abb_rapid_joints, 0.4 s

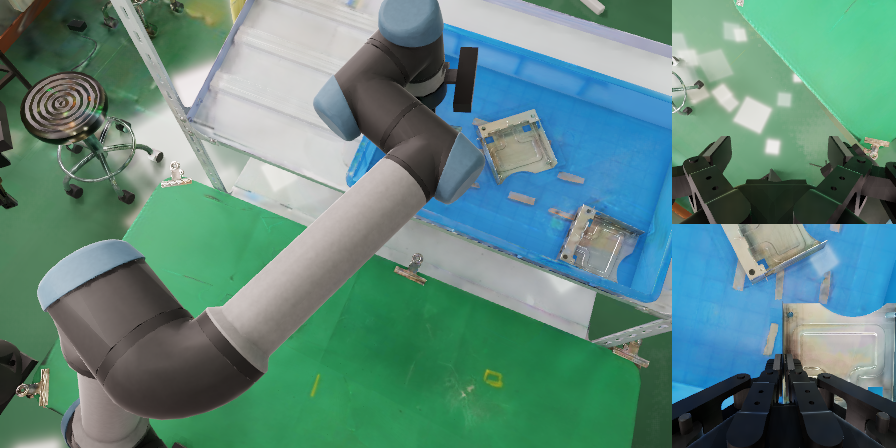R joints -200 -64 57 -99 -94 55, 735 -391 402, 24 -15 -96, -94 -27 -19, 3. L joints -203 -116 115 -88 -91 18, 329 251 324, -1 -1 -100, -65 -76 1, 85. Camera 197 -480 1135, 37 18 -91, 44 -90 0
T_ROB_R: MoveAbsJ [-199.8,-64.1,57.3,-99.3,-93.6,54.5], vmax, fine, tool0;
T_ROB_R: g_MoveTo 2.9;
T_ROB_L: MoveAbsJ [-203.2,-116.0,114.9,-88.1,-90.6,17.6], vmax, fine, tool0;
T_ROB_L: g_MoveTo 85.0;

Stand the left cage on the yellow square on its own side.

T_ROB_R: MoveAbsJ [-199.8,-64.4,57.2,-99.0,-93.6,54.5], vmax, fine, tool0;
T_ROB_R: g_MoveTo 0.0;
